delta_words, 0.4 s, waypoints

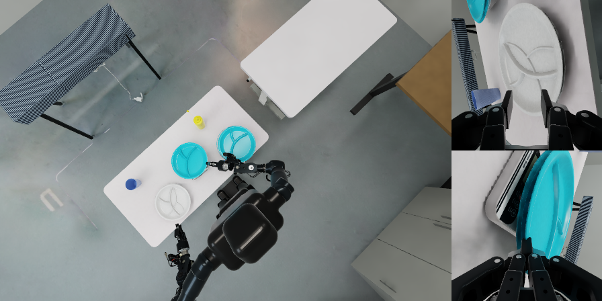R -132 1386 30, -81 58 13, -57 -82 9, 2. L -320 1338 -392, -35 58 74, 25 82 -52, 35. Camera 1461, 0 100 9, 100 0 0

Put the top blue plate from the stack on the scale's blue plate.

R left 2 up 1 away 1 tipaway 0 close 2 L right 0 tipaway 0 open 1
